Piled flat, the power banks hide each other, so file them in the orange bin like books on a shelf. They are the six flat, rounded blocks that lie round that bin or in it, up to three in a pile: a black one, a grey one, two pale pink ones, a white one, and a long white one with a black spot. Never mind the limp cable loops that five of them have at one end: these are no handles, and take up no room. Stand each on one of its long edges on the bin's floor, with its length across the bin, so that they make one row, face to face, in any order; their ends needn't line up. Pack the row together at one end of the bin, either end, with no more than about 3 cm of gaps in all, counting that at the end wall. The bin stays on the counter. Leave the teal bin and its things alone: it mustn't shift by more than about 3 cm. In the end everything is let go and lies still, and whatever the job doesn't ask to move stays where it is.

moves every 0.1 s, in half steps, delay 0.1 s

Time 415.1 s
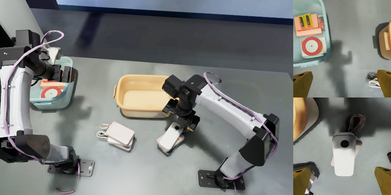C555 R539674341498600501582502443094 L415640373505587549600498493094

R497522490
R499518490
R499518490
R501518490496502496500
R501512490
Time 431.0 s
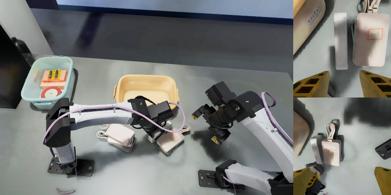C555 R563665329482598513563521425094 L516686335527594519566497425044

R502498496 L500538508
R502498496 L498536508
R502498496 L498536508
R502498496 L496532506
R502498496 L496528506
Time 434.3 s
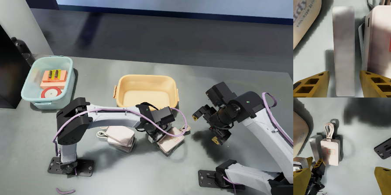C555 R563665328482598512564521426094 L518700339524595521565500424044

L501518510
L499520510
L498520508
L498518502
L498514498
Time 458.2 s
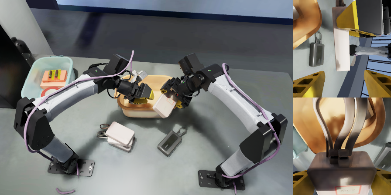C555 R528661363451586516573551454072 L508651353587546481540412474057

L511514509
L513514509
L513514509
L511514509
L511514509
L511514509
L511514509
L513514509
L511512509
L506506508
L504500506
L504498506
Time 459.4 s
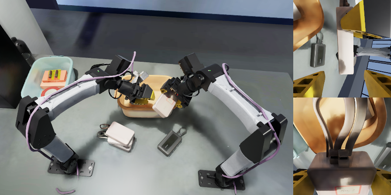C555 R528661363451585516573551454072 L509653354586547481542413475057

L504498506
L504498506
L514502503
L522504501498498500500
L538510498496498502500
L546512497
L544512499
L536506502
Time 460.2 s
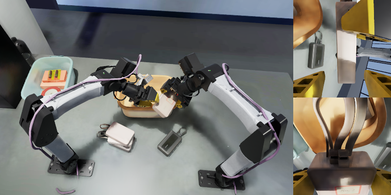C555 R528661363451585516573551454072 L514656352585548479543413477057

L522496507
L513494509
L507496510502496498460
L504498508500498500460
L504498506500498500461
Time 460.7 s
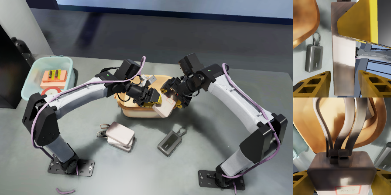C555 R528661363451585516573551454072 L517656352586548480543413477033

L504496504500500498474
L504498504500500498474
L504498504500500498474
L506498504
L506498504
R500498500500500500520 L504498504
R500498500500500500520 L504496504
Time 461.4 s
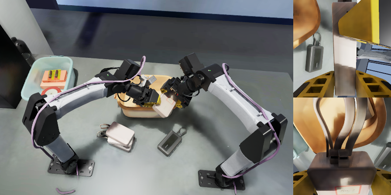C555 R528661363450585516573551454073 L517656352586548480543413477027

R500498502500500500518 L506496504
R508510498 L506486502
R516492493 L506484500504502494490
R527474488 L506484502504502494490
R547460475493502490500 L506484508504498500490
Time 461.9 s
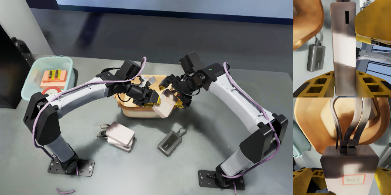C555 R528659364449584517572553454091 L517658352585550481546414478027

R562456460489502485500 L507484514504496508490
R567474448483502479500 L507476516506496508490
R580502427470504470500 L512458529513494511490
R589522413462508460500 L514448537517492517490
R579530421464506462500 L514450533517494513490
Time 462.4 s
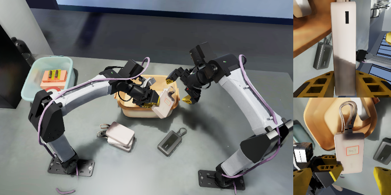C555 R535648362450585517570551451091 L517662355578560484558420484027

R562550426468506464500 L510458535517490519490
R546566431472506468500 L502470536516488527490
R536588426470506466500 L505470542518486531490
R530600424470508464500 L503468542518484529490
R524600428472508466500 L498470536518484527490
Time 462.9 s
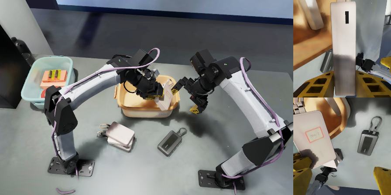C555 R541655352462592506574534442091 L519659363566575494573434484027

R526598434474510465500 L496474532516484525490
R526596436478510467500 L496474534516482525490
R526594436478510467500 L496474536516482525490
R523598445480508467500 L496472540519478521490
R519598455484508469500 L494472540525476519490
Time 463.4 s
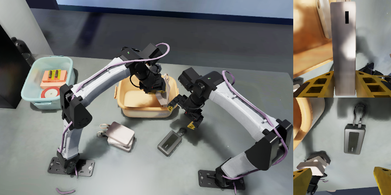C555 R540671342473596494575516436091 L520658370551586505586450487027

R520592463486508473500 L492474537525476515490
R515596477489506477500 L495472542531474510490
R509602489491504479500 L499470550536472506490
R512592491493500480500 L499468548534476502490
R517568487493500480500 L503496550530476506490
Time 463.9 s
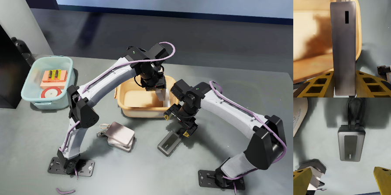C555 R537686339478597490573510432091 L519659374538590520592463492027

R525540482495498482500 L505522550525478511490
R529528480493498480500 L505530544521482513490
R533530474491498479500 L506538536513486511490
R534530472491498479500 L506530528509490510490
R534530472491498479500 L503520522506492506490
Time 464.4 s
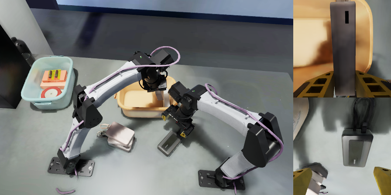C555 R536689341476597492572512432091 L519667379527592528596472498027

R536530472489498479500 L503514520506494504490
R536530470489498479500 L501506516508494504490
R536530470489498477500 L501502516508494502490
R538530470489498477500 L501502516508496502490
R538530470489498477500 L501504516506496504490
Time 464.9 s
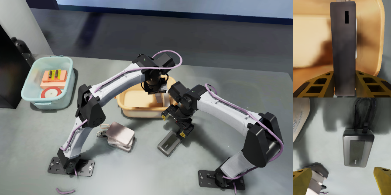C555 R535689341476597493572513432091 L519673379523594526597476499027

R536528470489496479500 L501506516506496504490
R536528470489498479500 L501506516506496504490
R536530470489498479500 L501494514508496502490
R536530470489498479500 L499484514510496499490
R536530468489496479500 L499478514510496497490
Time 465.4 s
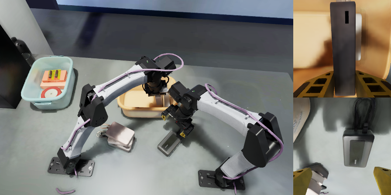C555 R535689341476597493572513432091 L519677380520595524598479500027

R538530468489496479500 L499478514510496497490
R538530468489498477500 L499478514510496497490
R538530468489498477500 L499478512510496497490
R538528468489498477500 L499478512510496497490
R538528468489496479500 L501480512510496497490
R538528468489496479500 L499480512510496497490
R538528468489496479500 L499480512510496497490
R538530468489498479500 L501480512510496497490
R538528468489498479500 L499480512510496497490
R534524470489498481500 L499480510510498497490
R531520474489498483500 L499480510510498497490
R529520474489498483500 L499480510508498498490
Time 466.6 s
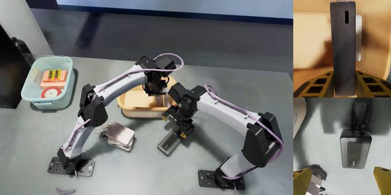C555 R536690341478597492572511431091 L519678380520595525598479501027

R529520474489498483500 L499476510510498497490
R529518474489496483500 L501476510510498497490
R529520474489496483500 L501476510510498497490
R529520474489496483500 L499476510510498497490
R529518474491498483500 L499474510510498497490
R529518474491498483500 L501476510510498497490
R529520474489498483500 L501476510510498497490
R529518474489498483500 L501476510510498497490
R529518474489498483500 L501476510510498497490
R529518474489498483500 L501476510510498497490
R527518476489498483500 L501476510508498498490
R527518476491498485500 L502476508508498496490
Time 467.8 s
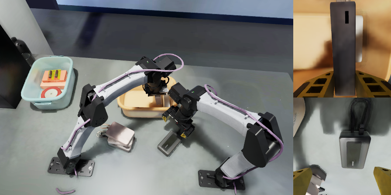C555 R537690340479597492572510432091 L519678380519595526598480501027

R525516478491498487500 L502478506506498496490
R521514481493498488500 L502482504
R521514481493498488500 L500482502
R521514481493498488500 L502482502
R523528477491498487500 L502500504500500496490
R524542472489496485500 L500516506498502494490
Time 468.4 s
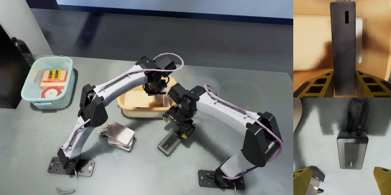C555 R538691340481598491572508432091 L519677381519594527598480501027

R524560469489496485500 L500546506498502494490
R520570473489496485500 L502570502496504494490
R513560481493496488500 L502552502498504492490
R507560488497498490500 L510534507501504488490
R504562492500498494500 L515524513505502484490
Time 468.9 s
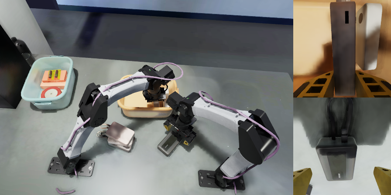C555 R541701334489598484574497433091 L518692380515596523599484501027

R502568492 L523514513505502486490
R498568494 L527506508503502488490
R498560494 L537492508503502488490
R501564490498502494500 L542494505501502490490
R504536496 L544496503500502494490
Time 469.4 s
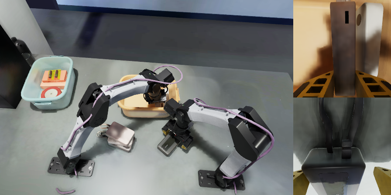C555 R540712333490598483575496434091 L521695381520595526598480501027

R502516502 L544504501
R504510500502502498460 L528514494
R506508496500500496460 L520514493
R510508493498500494460 L514516493
R510508491498500494460 L510520495
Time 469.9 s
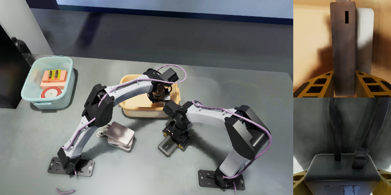C555 R539714334488598485575498433071 L525695383520594527598479501027

R510508491498500494460 L508526496
R510508491498500494460 L504534494
R510508491498500494490 L502522494498502496514
R512508491498500494490 L500506494498502496508
R510508491498500494490 L498496494496502496506
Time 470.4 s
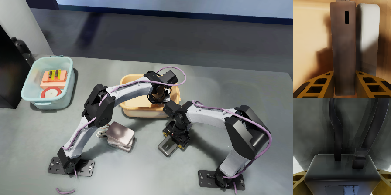C555 R539714334488598485575498433071 L526699383521594528598478501032

R510508493498500494490 L487494489494502500500
R510506493 L481492483492502502500
R508506496 L479490479490502505500
R508504496498500496490 L477486477490502505500
R506502496 L476484473488502507500
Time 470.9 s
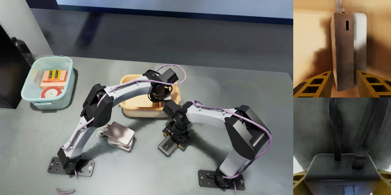C555 R539714334488598485575498433071 L527695384524592530597475500034

R506502498500502498490 L476472471488504507500
R504500498 L476458471488504505500
R504500500 L472440460486508499500
R504498500 L467428448484510493500
L465432444484512493500
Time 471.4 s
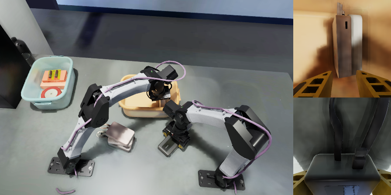C555 R539714334488598485575498433071 L525687382525592529596474499034

R502498502502502500490 L460442436481516489507
L456458431477520489507
R500496502 L456472431475522489505
R500496502 L460466434475522485505
R500494504 L462460432477524483505
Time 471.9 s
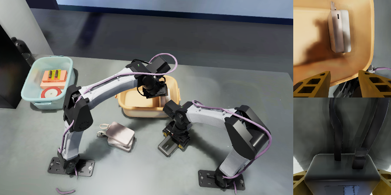C555 R539714334488598485574498433071 L520670373538589524592462494042

R498494504 L464460432479522483500
R498492504504502502490 L464456428479524483505
R498492506 L464456428479524481500
R498492506 L466462430479524483500
R496490506 L464462430479522481500
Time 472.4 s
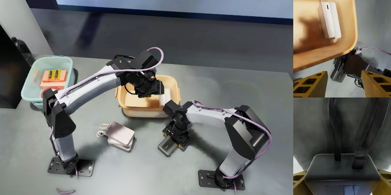C555 R539714334488598485574498433071 L514656364553583516584448486049

R496490508 L466462430479524481500
R496490508504502504490 L468468432479522483500
R496490508504502504490 L477482445481518489500
R494488508504502504490 L481492451481518491509
R494488508504502504490 L483500455482516493509
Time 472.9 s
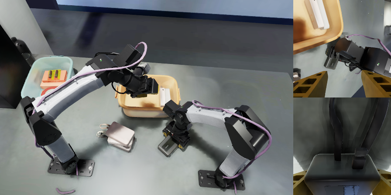C555 R539714334488598485574498433071 L510644356566575509575436481051

R495488510504502504490 L482502459482516495505
R494488508504502504490 L482498461484514495500
R495488510504502504490 L484498465486514495500
R495488510504502504490 L486502467486512497500
R495488510506502504490 L486506469486512497500
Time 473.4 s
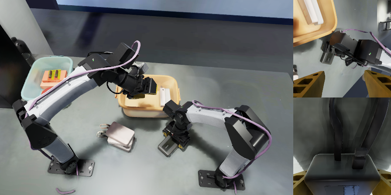C555 R539714334488598485574498433071 L508639352570571504570432480058

R495488510506502506490 L486508471486512499500
R495488510506502506490 L486510471486512499500
R495486510506502506490 L488510473486510499500
R495486510504502504490 L491512477486510501500
R494488508504502504490 L491518479486508503500
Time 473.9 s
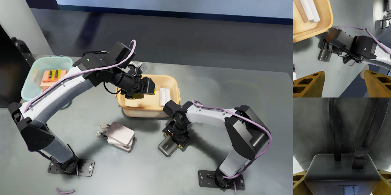C555 R539714334488598485574498433071 L506637349573569502567429478058

R495486510506502506490 L493520482486508503500
R495486510506502506490 L493520484488508503500
R495486510504502506490 L493520484488508503500
R495486510504502504490 L493520484488508503500
R495486510506502506490 L493520484488508503500
R495486510506502504490 L493520484488508503500
R495488510504502504490 L493520484488508503500
R495486510504502504490 L493520484488508503500
R495486510506502506490 L495518486488506503500
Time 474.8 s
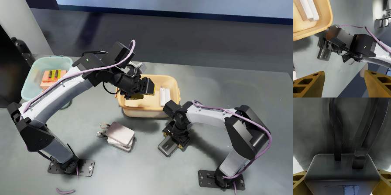C555 R539714334488598485574498433071 L506637349573569500567429479058

R495486510506502506490 L497512488492504502500
R495486510506502504490 L500506492
R495488510504502504490 L500504496
R495486510504502504490 L500506496
R495486510504502506490 L502506498
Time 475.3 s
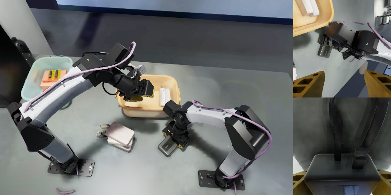C555 R539714334488598485574498433071 L505638347572569497567429480058

R495486510506502506490 L502504498
R495486510504502504490
R495488510504502504490
R495486510506502504490
R495486510506502504490 L502504498
R495486510504502506490
R495486510504502506490
R495486510506502506490
R495486510506502504490
R495466510504502504490
R494448508504502504490
R495418510506502506490
R492392508504500508490
R492392506505500510490
R494392506503498512490
R498394504501496512490
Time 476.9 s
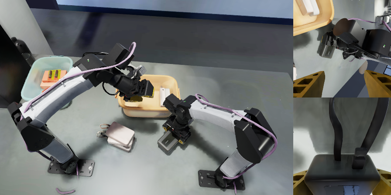C555 R538702336487599489574502433071 L505639347572569496567429480058

R498392504501492514490
R495384510503490520490
R493382510503490522490
R493382510503488524490
R489384515506484530490
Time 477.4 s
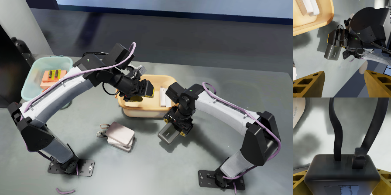C555 R536686340483598491576507436071 L505639347572569496567429480058

R487384519508480534490
R487398517508480534490
R481412525512478539490
R476426531515474543490
R472440540519472547490
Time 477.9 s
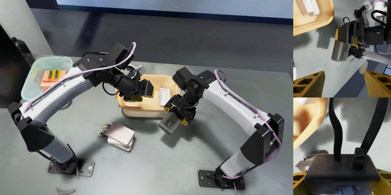C555 R535672346470595493579521443071 L505639347572569496567429480058

R463446548525470553490
R457452555529470554490
R452454561533468556490
R454454561533470556490
R454454561533470556490
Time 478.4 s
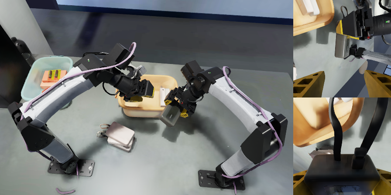C555 R533668354451587498579543457071 L505639347572569496567429480058

R452448561536470558490
R452442563540470558490
R459444547533476548490 L511518511
R468448530524482537490 L519532521
R475454516518486529490 L521532523
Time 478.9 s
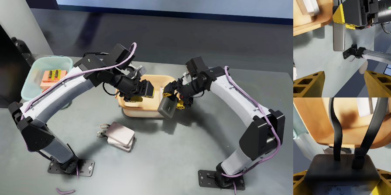C555 R528665363434575502572564473071 L506640347571570496568429481058

R479458509513488523490 L527526518
R483462509511492521490 L529514512504500496500
R483462509511492519490 L531510510506500494500
R485462509511492519490 L529510508504498496500
R485462509511492519490 L525510509
